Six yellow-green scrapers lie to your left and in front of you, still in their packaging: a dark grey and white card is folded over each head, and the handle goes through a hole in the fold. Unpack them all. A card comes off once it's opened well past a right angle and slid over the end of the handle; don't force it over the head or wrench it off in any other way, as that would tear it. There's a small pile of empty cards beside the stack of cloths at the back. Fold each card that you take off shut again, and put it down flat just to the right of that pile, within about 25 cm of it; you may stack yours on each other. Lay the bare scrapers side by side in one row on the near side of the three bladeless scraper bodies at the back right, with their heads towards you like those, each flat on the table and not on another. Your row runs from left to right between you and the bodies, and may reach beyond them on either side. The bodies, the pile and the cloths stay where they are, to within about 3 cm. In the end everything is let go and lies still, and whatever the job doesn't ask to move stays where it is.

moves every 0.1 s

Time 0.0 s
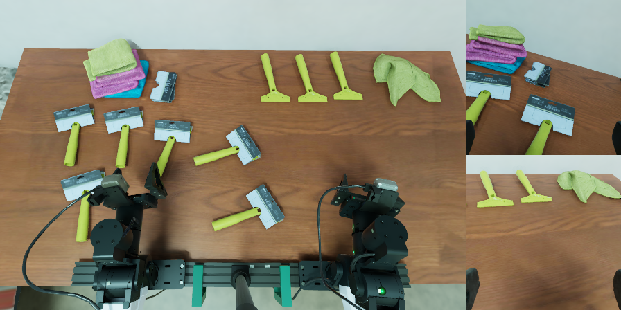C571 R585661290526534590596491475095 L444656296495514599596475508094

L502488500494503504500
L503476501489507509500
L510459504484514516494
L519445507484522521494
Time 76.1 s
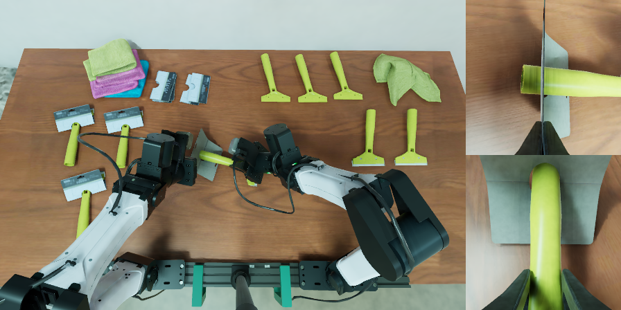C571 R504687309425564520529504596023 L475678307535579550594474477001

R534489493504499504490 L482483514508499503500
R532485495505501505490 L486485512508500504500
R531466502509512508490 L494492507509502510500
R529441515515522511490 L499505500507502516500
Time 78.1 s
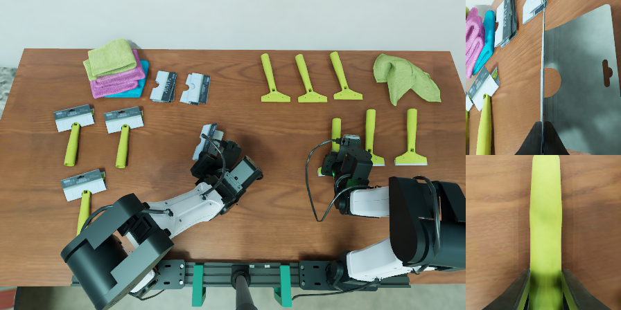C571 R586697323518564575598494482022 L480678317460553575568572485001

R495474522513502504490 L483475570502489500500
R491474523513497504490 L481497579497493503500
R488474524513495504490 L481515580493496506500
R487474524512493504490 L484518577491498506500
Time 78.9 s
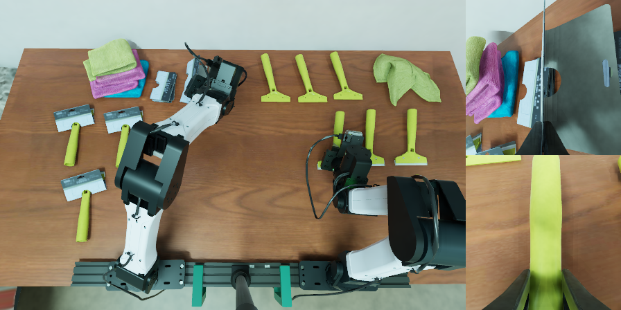C571 R585693327517558580598498480022 L471675371447554565570571498001

R497491507503498501490 L498517520497496500500
R499495503 L501515501498496500500
R501498502 L501514492498497500500
R501500500 L502511494
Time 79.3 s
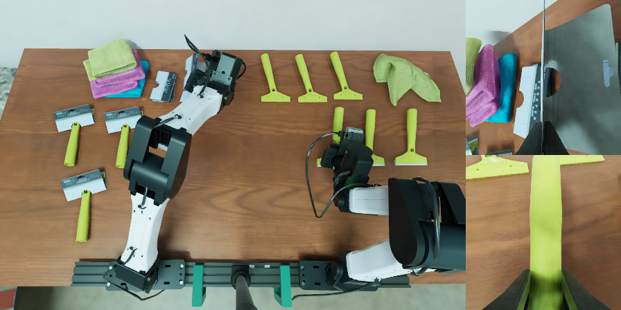C571 R584691328515556582598500482022 L470677374446556563571570499001

L502511495
L502511495
L502511495
L502511495
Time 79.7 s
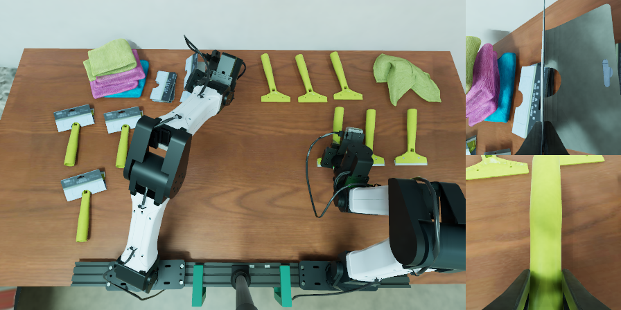C571 R584691328515556582598500482022 L470677374446556563572570500001

L500510495
L499508495
L499505496
L500504496
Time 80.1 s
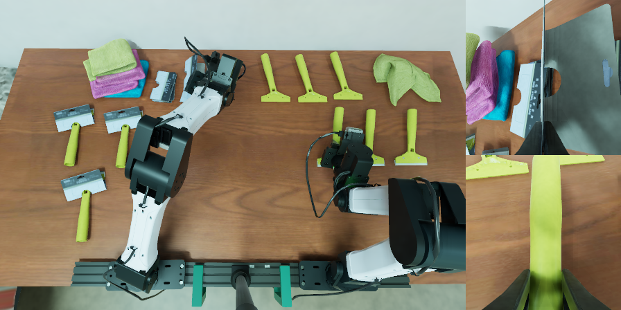C571 R584691328515556582598500482022 L469678374445556562571570501001

L500504496
L500504496
L500505497
L500504497
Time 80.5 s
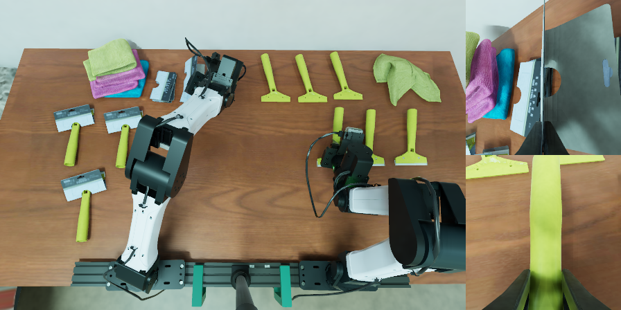C571 R584691328515556581598500482022 L469679373444555562571571500001

L500502498
hold
hold
hold
R500510499 L500509502
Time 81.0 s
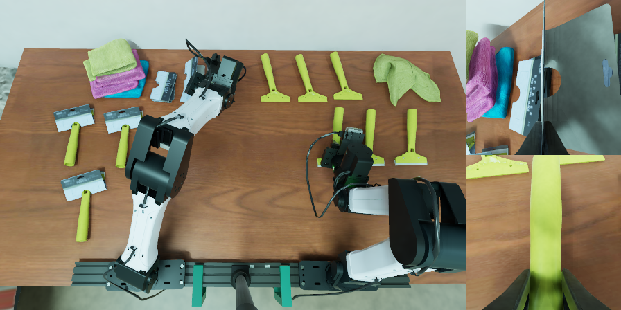C571 R584691329515556582598500482022 L469680373444556561571571500001

R500520499 L500518504
R500527497 L500523505
R500532493496500500490 L499523504
R500521493497500500490 L498512503
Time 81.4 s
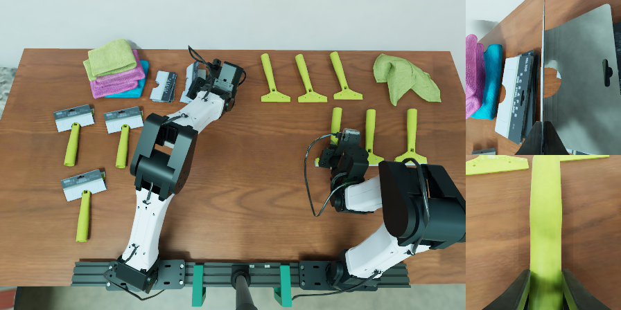C571 R584696330515554583598500482022 L470686374444556561570571499001

R500514492497500500490 L498503503
R500509493 L499498503
R500508493 L499498503
R500509493 L502498504500501497520
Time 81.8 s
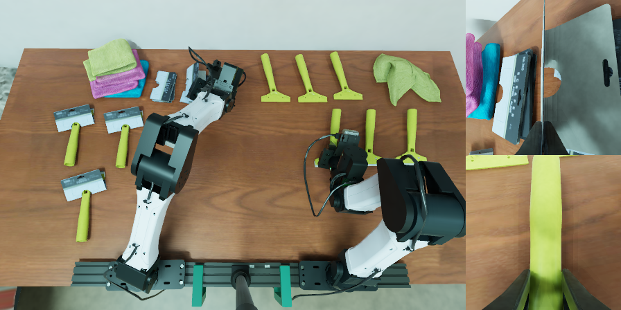C571 R584696330515554583598500482022 L470687374444556561570571499004

R500509493 L505499504501501495520
R500509492497500500540 L512497506501500480533
R500508493497500500540 L519494508501500465520
R501486506500500500534 L522485516503500448521
